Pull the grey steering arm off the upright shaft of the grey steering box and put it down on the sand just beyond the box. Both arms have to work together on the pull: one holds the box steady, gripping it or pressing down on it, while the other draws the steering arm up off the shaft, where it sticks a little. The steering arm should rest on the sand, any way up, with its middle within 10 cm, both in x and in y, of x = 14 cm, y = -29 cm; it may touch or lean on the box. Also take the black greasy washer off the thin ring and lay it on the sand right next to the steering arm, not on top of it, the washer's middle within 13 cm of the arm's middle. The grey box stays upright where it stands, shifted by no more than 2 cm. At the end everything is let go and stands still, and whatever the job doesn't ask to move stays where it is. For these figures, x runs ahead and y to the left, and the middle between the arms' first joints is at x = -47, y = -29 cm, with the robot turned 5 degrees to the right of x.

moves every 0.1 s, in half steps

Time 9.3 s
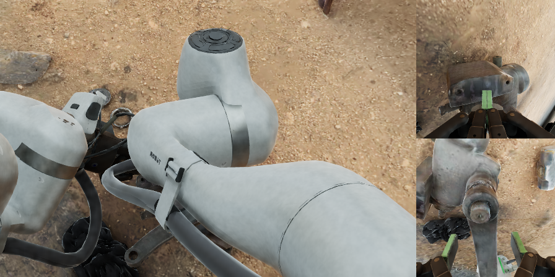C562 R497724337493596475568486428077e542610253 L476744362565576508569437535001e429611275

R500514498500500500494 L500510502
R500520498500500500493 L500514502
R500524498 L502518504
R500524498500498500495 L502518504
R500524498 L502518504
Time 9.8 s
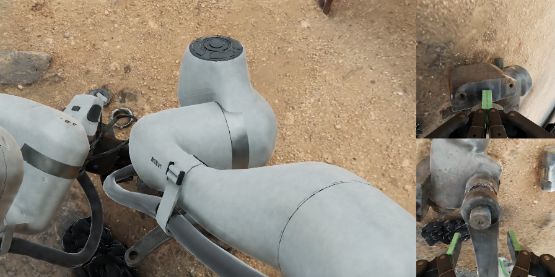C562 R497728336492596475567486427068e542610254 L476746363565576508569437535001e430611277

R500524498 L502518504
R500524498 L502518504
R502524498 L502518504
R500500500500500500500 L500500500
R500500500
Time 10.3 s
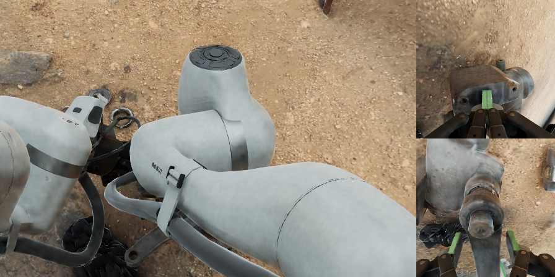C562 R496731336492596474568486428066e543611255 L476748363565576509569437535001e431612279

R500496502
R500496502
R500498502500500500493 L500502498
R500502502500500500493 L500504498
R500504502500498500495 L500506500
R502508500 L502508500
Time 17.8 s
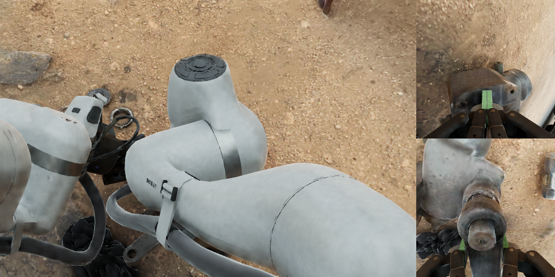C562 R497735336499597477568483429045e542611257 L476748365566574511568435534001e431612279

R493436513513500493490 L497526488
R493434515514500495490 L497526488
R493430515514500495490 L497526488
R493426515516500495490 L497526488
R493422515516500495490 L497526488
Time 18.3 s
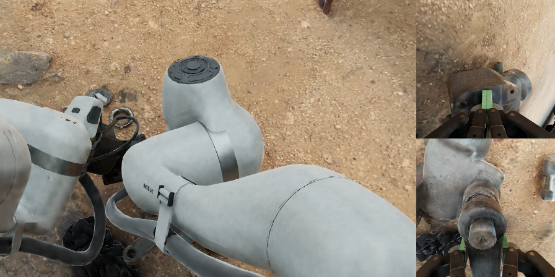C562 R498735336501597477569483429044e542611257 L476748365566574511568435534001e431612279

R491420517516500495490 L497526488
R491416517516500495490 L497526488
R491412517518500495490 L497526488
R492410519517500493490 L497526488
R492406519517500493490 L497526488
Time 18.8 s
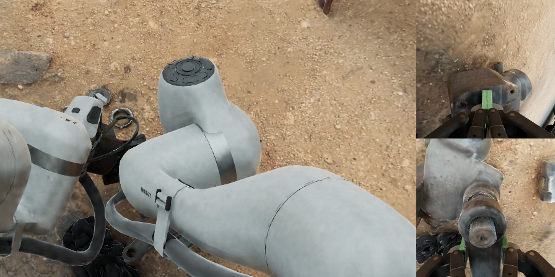C562 R498735336504598479569482430044e542611256 L476748365566574511568435534001e431612279

R492404519517502493490 L497526488
R492400519518502495490 L497526488
R492398519520502494490 L497526488
R492396519520500494490 L497526488
R492394519519500492490 L497526488
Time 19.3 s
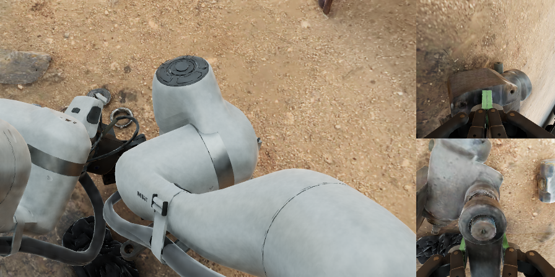C562 R497732337506598482568483429044e541611254 L476748365566574511568435534001e431612279

R493400517517500493490 L499526488
R495420510514500495490 L499526488
R502438504507500493490 L499526488
R502446502506500496490 L499526488
R502450500 L499526488
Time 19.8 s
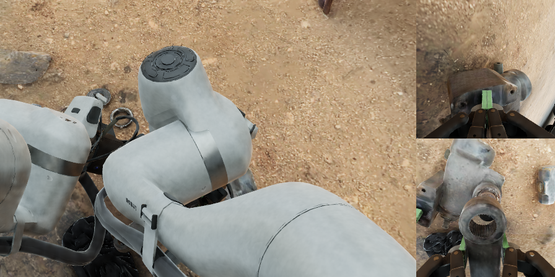C562 R496724339508599489569487429044e540609249 L476748365566574511568435534001e431612279

R504442498500502498490 L499526488
R504436498 L499526488
R502428500491504507490 L499526488
R502424500487504513490 L499526488
R500426500484506519490 L499526488
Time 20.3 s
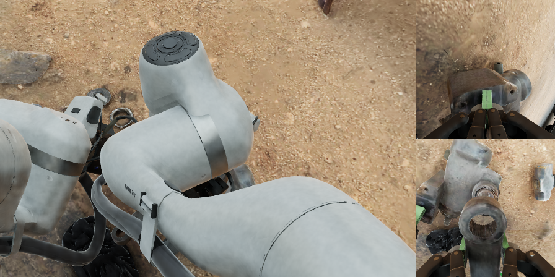C562 R496719340506599485568485428044e541609249 L476748365566574511568435534001e431612279

R500436498485502517490 L499526488
R496442496486502519490 L499526488
R492446495484500521490 L499526488
R490448495480502524490 L499526488
R490448499478502526490 L499526488
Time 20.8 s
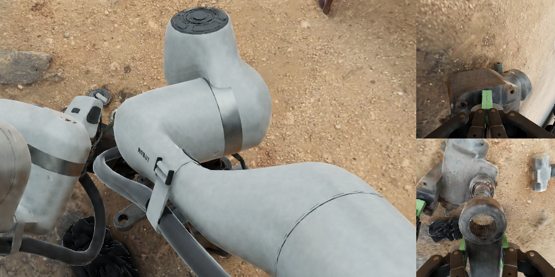C562 R497714340497597477567485427044e542609250 L476748365566574511568435534001e431612279

R488448501473502532490 L499526488
R486450501467504539490 L499526488
R486454501475502532490 L499526488
R486460503484500523490 L499526488
R484462501491498517490 L499526488
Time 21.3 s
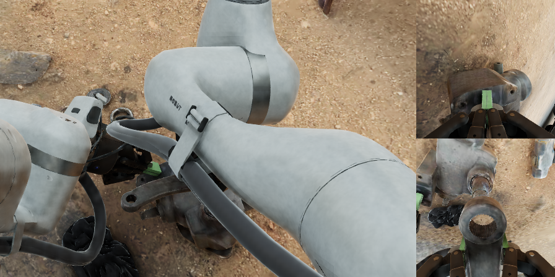C562 R498713341485593465567484427044e544611256 L476748365566574511568435534001e431612279

R482460496493498513490 L499526488
R481456494495498512490 L499526488
R483456493495498510490 L499526488
R483458493497498510490 L499526488
R483460493497498510490 L499526488
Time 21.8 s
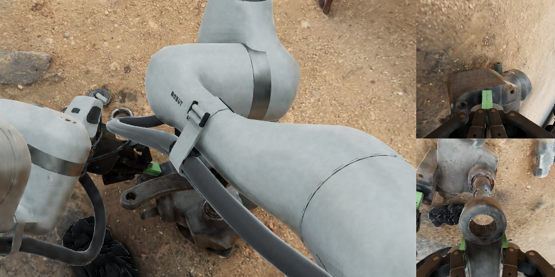C562 R498713341484592465567484428044e544611257 L476748365566574511568435534001e431612279

R483460491497498510490 L499526488
R483460491497498510490 L499526488
R487462507497502512490 L495504490
R490464523499506512490 L493484491494502502500
R496468552499514514490 L488460497494504504500
R502472578501520514490 L484436501492504505500
R500472570501518514490 L486434503494500502500
R498474578501522514490 L479442512496500504514
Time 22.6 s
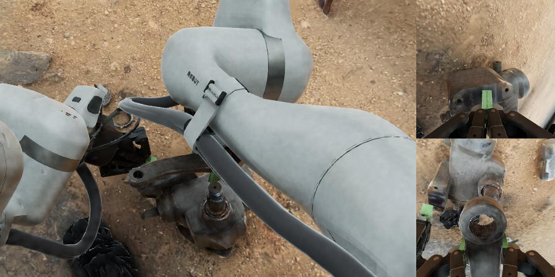C562 R500713349479592467563487423044e546613263 L476743366564577509571438533003e430612277

R497474585503524512490 L473456516497502508508
R498474595505526512490 L468468525497504512505
R494470579503520512490 L472476520495504510500
R499472580503522512490 L472486524497504512508
R499474586503524512490 L470496527495504514508
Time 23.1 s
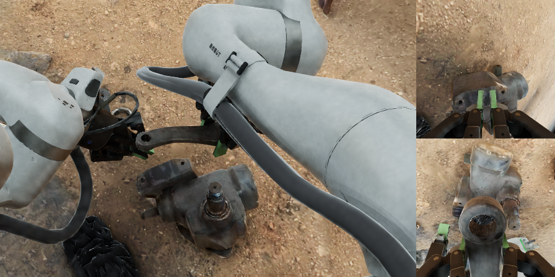C562 R503716363473592472553490416044e549617271 L472740371559581507576442529014e429611277

R502474598505526512490 L467504533495504516505
R499472580505520512490 L470506529495502514500
R499476582505520512490 L468508531495502514508
R499480586505522510490 L467510533497504516508
R502484596505524510490 L463510539497504518505
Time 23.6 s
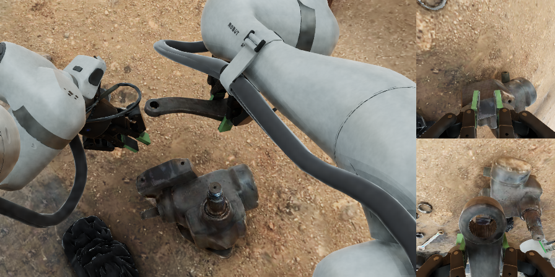C562 R506719377468592479542494410044e551622279 L469741376552585506582448525025e431613280

R498478578505520510490 L469506533497502516500
R498490578505518508490 L467508535497502516508
R498502578507520507490 L465508537497502518508
R499510586508520505490 L459510541498504520505
R495500567506516505490 L467506533497502516500
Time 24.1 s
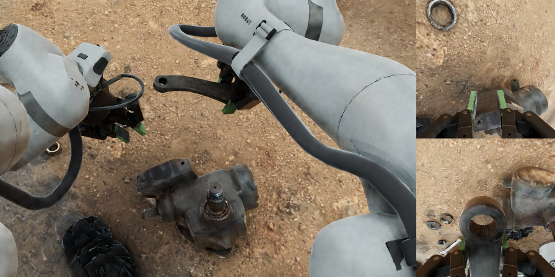C562 R508725389464592485533497406044e552628286 L465743382545589505587455521033e433614284

R492514551504512502490 L465506535497502516507
R491526537504508500490 L463508535497502518508
R491540533506508498490 L459508541498502520506
R490552525507506493490 L458510546498502522508
R492556519507504489490 L456510548498504522508
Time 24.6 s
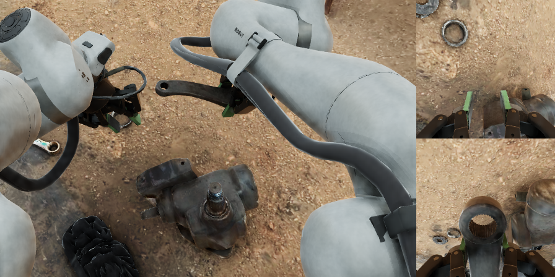C562 R508740395467594488529498404044e551635293 L461745389535594504592465516045e436617289

R493554513507504487490 L456512548498504522505
R495552508510504477490 L452514552498504526508
R497552506513504467490 L449514558498506528508
R498548504516502456490 L445516565498506530513
R496546504518502452490 L445518569501508532507
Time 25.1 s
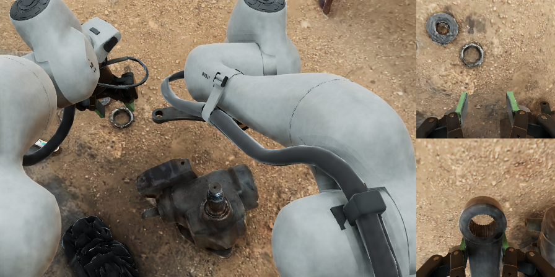C562 R509756396484598493529497404044e545640296 L455748398523597504597476509058e439622295

R496542504518502452490 L443522567498506530512
R499540506520504452490 L443526567498506530506
R503526508518504454490 L445532561498504526511
R505512510518504456490 L447534559498502524505
R505498512517504464490 L448538552498502520506
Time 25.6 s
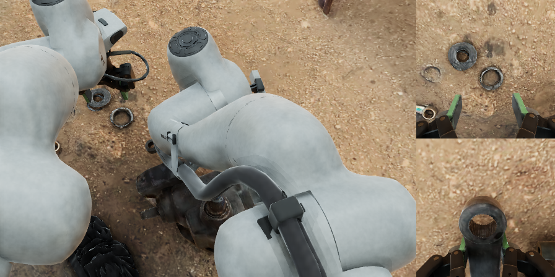C562 R508771395520598503528497404044e530645297 L447755410508600506600492502075e444630304

R505490518516502473490 L450538548497500518500
R506486520511502483490 L449540544497498516500
R506484522507502493490 L451536538499498512500
R506478522506504498490 L460524529499498510500
R506478522506504501490 L464520525499498508500
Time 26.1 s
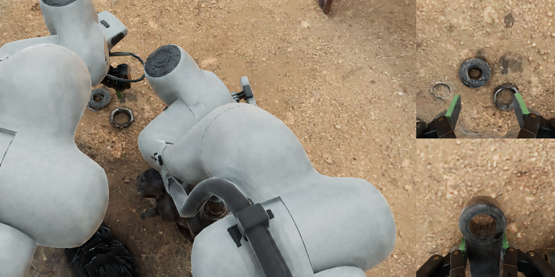C562 R509775394530595506528498404044e524647297 L443763416502600505600498501077e447638310

R504476520 L470514523
R501480518 L472514520
R501482516 L473512518
R501488514 L475508516
R501494514 L477504514
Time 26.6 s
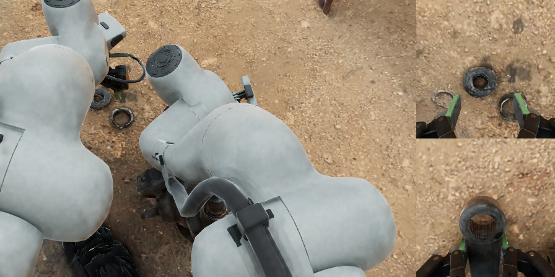C562 R509775395530595507528499404044e524648297 L440768418500600504600500501077e447642314

R501498514 L479502514
R501504514 L479502514
R501504512 L481500512
R501504512 L483496509
R501504512 L483494507
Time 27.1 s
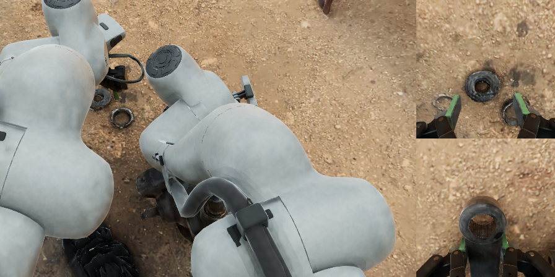C562 R509775395530595508528499404044e524648297 L440769419500600504600500501077e447643315

R501504512 L485490507
R501504512 L484490505
R501504512 L484490505
R501504510 L484490505
R501504508 L484490505
R500504506 L484490505
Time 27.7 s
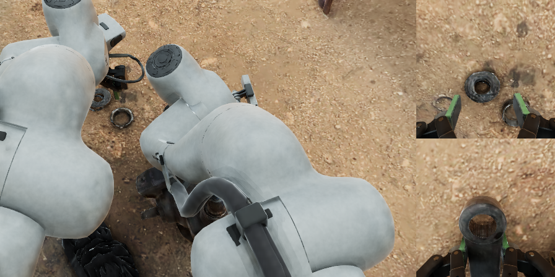C562 R509775397530595509527500404044e524648297 L440769419500600504600500501077e447643315

R500504504 L484490505
R500504502 L484490505
R500504502 L484492503
R500504502 L490492501
R500504502 L496494498
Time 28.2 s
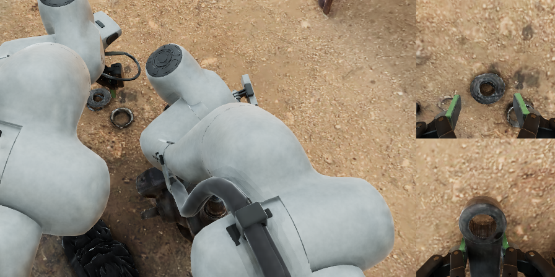C562 R509775397530595509527500404044e524648297 L438769420499600505600500501077e446643315

R500504502 L500494498
R500504502 L502494496
R500504502 L500494496
R500504502 L500494496
R500504502 L500494496
R500504502 L500494496
R500504502 L500496496
R500504502 L500496496
R500504502 L502496496
R500504502 L502496496
R500504502 L502496496
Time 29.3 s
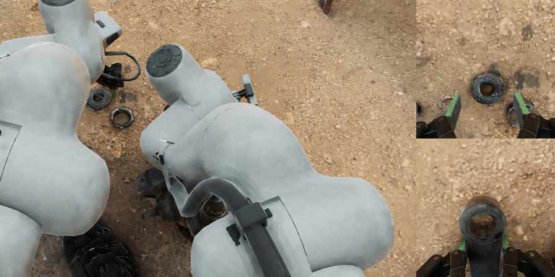C562 R509775397530595509527500404044e524648297 L438769420499600505600501501077e445643315

R500504502498500500527 L502502498
R500504502498500500527 L502506498
R500502502498500500527 L502514500
R500498500498500500520 L500520502
R502478496498500500511 L500526506
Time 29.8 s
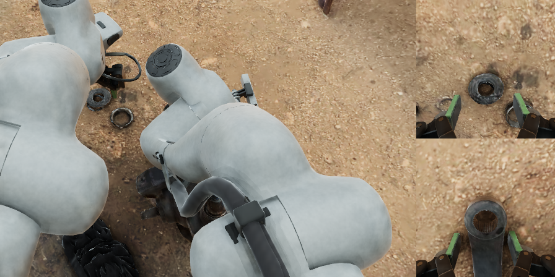C562 R509776398530595509527500404071e524649298 L438770420500600504600500501077e445644316

R503460494 L499532508
R505430492 L499532510
R509404485 L499530510
R510402479 L499524510
R523396468492498503500 L499520510
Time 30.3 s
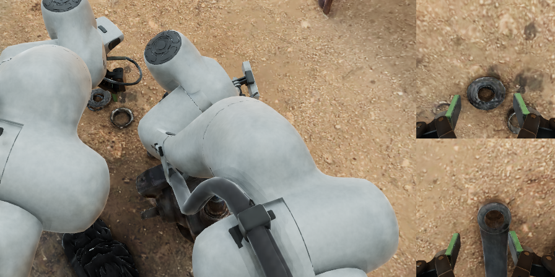C562 R509768401530595511527503404072e524647297 L438773420500600504600500501077e445645317

R537396457490498505500 L501516510
R548396446489496507500 L501516510
R537422443487496507500 L501514508
R545432434485496509500 L499516508
R554440425485494513500 L499516508
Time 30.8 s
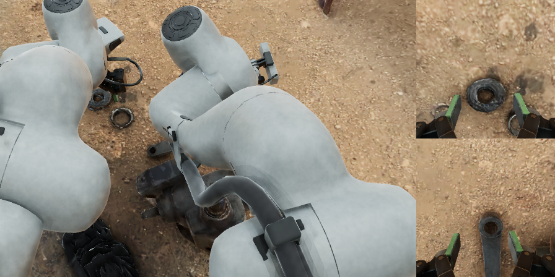C562 R517753401528595511527503404072e530637291 L438774420499600504600500500077e445646317

R566440420485494515500 L499516508
R550450428487494513500 L501516508
R552450427489494515500 L501516508
R552452425490492519500 L501516508
R560450425490492521500 L501516508
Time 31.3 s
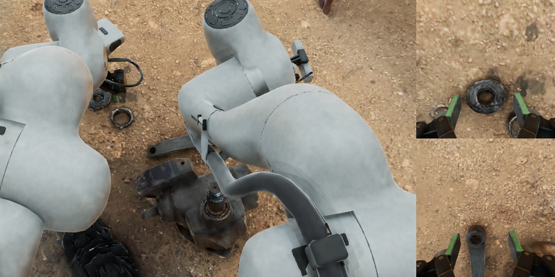C562 R529746396522597507528501404072e537630286 L438775420499600504600501500077e445647318

R547458432491492517500 L499514508
R549454432491492517500 L499514508502498500494
R548454430491490517500 L499514508502498500494
R556450427492490519500 L500514506
R543458434493492517500 L500514506
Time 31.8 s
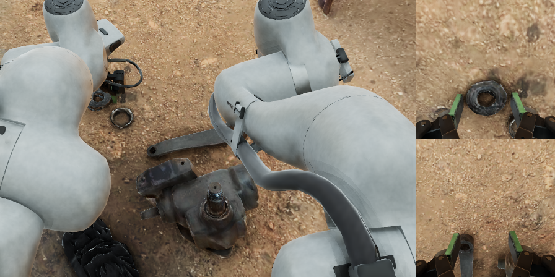C562 R542740391515599505530500405072e544624281 L438775421499600504600501500071e445647318

R545456432491492517500 L500512506502498500494
R546456430492492519500 L500510506500498500494
R554452425490490519500 L500510506
R540460430491492517500 L500510506
R542456428491492517500 L500508504500498500494
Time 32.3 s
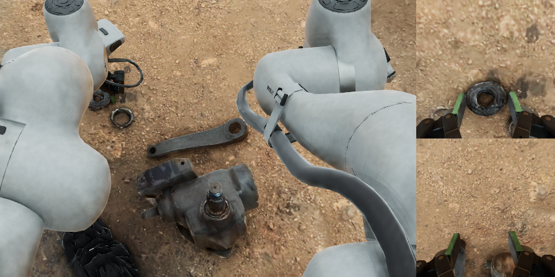C562 R554734387508600504532501405072e549620276 L438775421499600505600501500065e445647318

R540456426489492517500 L498508504500498500494
R528462431489492515500 L498508504
R513470441491494513500 L500508504500498500460
R494480448493494509500 L500508504500498500460
R482488453495494506500 L500508504500498500460
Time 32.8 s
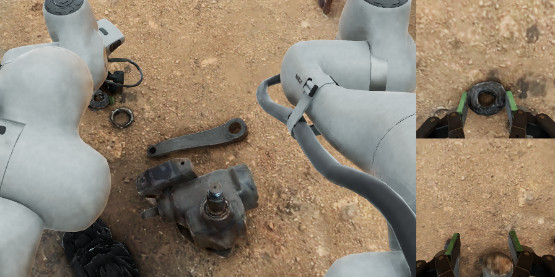C562 R562730384503600502533501406072e552618272 L438775421499600505600501500056e445647318

R480492455495494506500 L500508504500498500460
R480490455495494506500 L500508504500498500460
R480490457495494506500 L500508504
R481488459495496506500 L500508504
R481488459495496506500 L500508502
R481488459495496506500 L500508502
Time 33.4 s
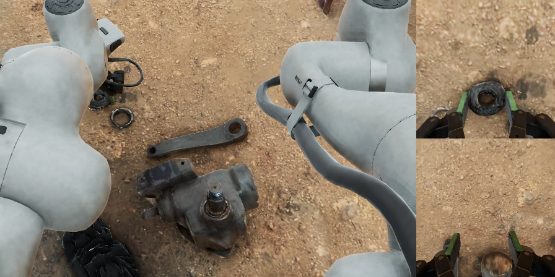C562 R561730383503600502534501406072e552618272 L438775421499600505600501500056e445647318

R481488459495496506500 L500498500
R481488459495496506500 L500490500
R481488459495496506500 L500474500
R485488463497496506500 L498460500
R490490473 L498456496
R495494482 L499452490
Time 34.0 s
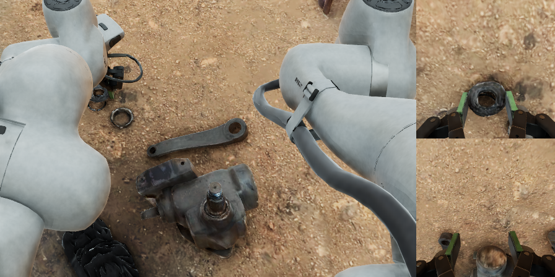C562 R559729379500600500535500406072e551616269 L438773423499600506600501501056e445647318

R497498490 L501452486
R500502494 L501452482
L501454482
L498456480
L498458478
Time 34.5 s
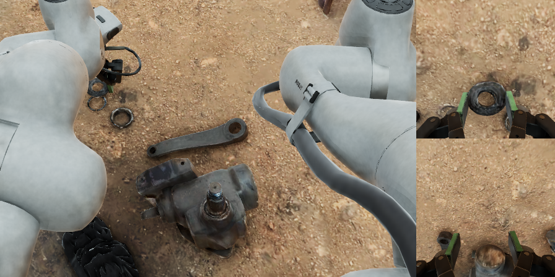C562 R559728378500600500535500406072e551616268 L438768424501600506600499501056e444645317

L498460478
L498466478
L498472476
L498476476
L498478476
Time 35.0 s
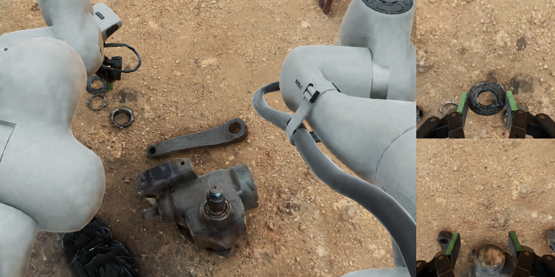C562 R559728378500600500535500406072e551616268 L438766424501600506600499501056e444644316

L498478476
L498478476
L498480478
L499486482
L499494486
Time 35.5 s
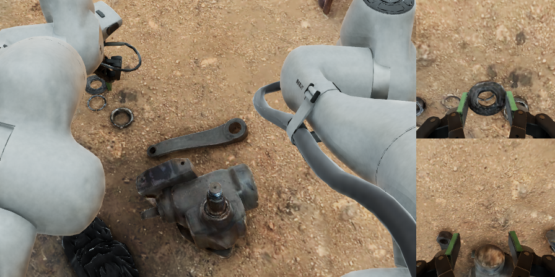C562 R559728378500600500535500406072e551616268 L438763422499600505600501501056e444642315

L497500490
L498502496
L498504498
hold
hold
L524502496
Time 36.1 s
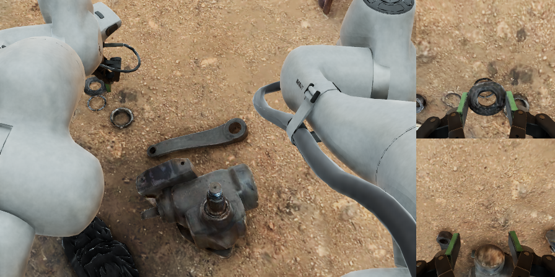C562 R559728378500600500535500406072e552616268 L438763421499600504600501501056e445641314

L548500492
L573500486
L589498483502498500490
L597498480
L571500486
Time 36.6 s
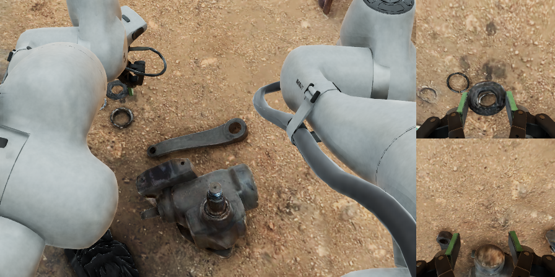C562 R559728378500600500535500406072e552616268 L452763418499600504600501502056e449640311

L569500488
L569500488502496498490
L579500487
L567500490
L573500490
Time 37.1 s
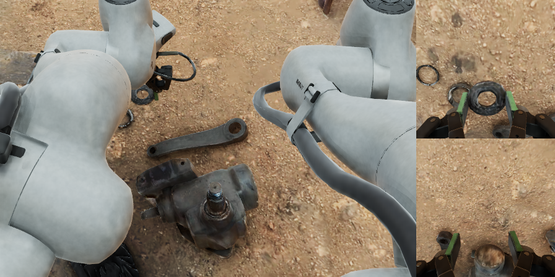C562 R559728378500600500535500406072e552616268 L465762415499600504600501503056e454640309

L577502490
L587502489
L568502494
L566516499502498500490
L562530501
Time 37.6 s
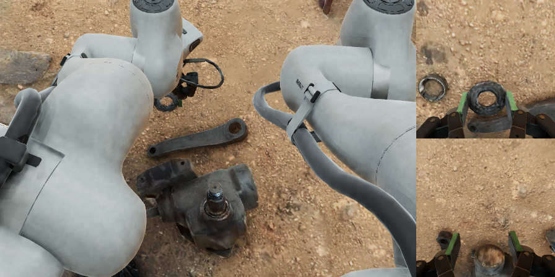C562 R559728378500600500535500406072e552616268 L479762411499600504600501504056e458640306

L547548508
L531564513
L516568523
L508566529
L511554531
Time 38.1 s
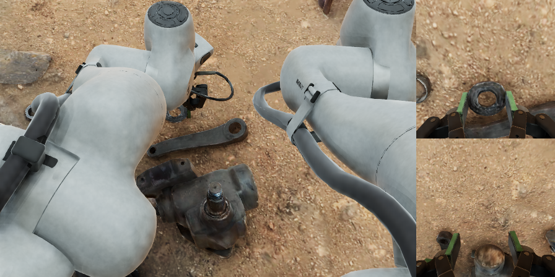C562 R559728378500600500535500406072e552616268 L482769408497600503600502504056e460643307

L513544531506498496490
L513536531504498496490
L513534531503498494490
L513528531503498494521
L512526529503500494521
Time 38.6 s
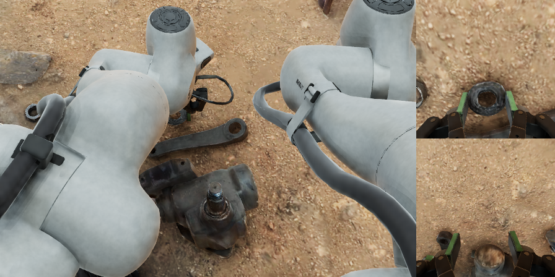C562 R559728378500600500535500406072e552616268 L482773408497600503600503505060e461645308

L514522529505500494521
L514520529505500494513
L514520527503500494500
L512522527503500494500
L512522527503500494500
L512522525503500494500
L512522525503500494500
L512522525503500494500
L512520525503500494500
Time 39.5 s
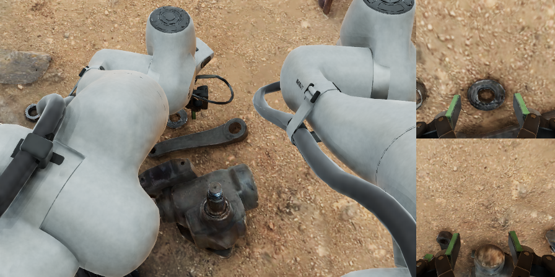C562 R559728378500600500535500406072e552616268 L482773409497600503600503505077e461645309

L512520525503500494500
L510508523
L510492521
L512468519
L509446515
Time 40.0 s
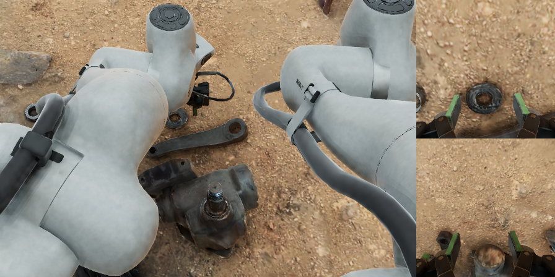C562 R559728378500600500535500406072e552616268 L483773411498600504600502505077e461646309

L502418506
L494396497
L483382487
L476376476
L475388468
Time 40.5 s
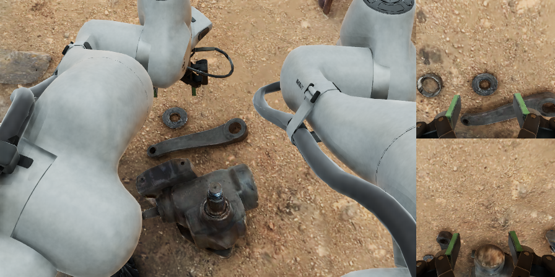C562 R559728378500600500535500406072e552616268 L482753413500600506600500504077e456637305

L477402464
L483440467
L488470475
L492494481
L495502484
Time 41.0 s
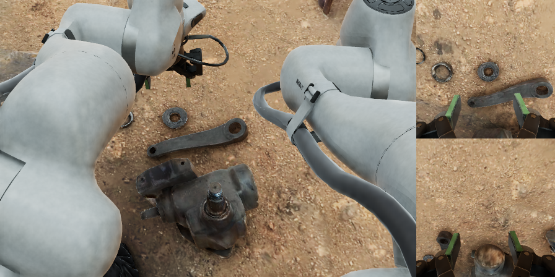C562 R559728378500600500535500406072e552616268 L480743410501600505600499505077e453631300

L495504488
L497500490
L497498492
L497498492
L496498494
L496498494
L496498494
L496498494
L496498494
L498498494
